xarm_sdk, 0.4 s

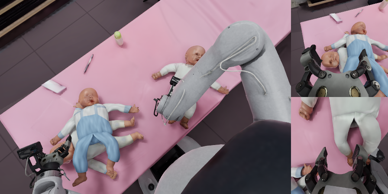R 306 -205 98, 19 -36 -91, -89 -46 0, 84. L 462 346 231, 80 -21 -57, -25 -97 1, 121. Camera 239 29 924, 20 -15 -97, -62 -79 0
right.set_servo_cartesian([306.2, -205.1, 98.4, -180.0, -24.1, -62.8])
right.set_gripper_position(591)
left.set_servo_cartesian([462.4, 346.3, 230.7, 178.9, -55.4, -13.7])
left.set_gripper_position(850)

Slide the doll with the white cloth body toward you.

right.set_servo_cartesian([307.6, -210.0, 84.2, -180.1, -24.0, -63.0])
right.set_gripper_position(594)
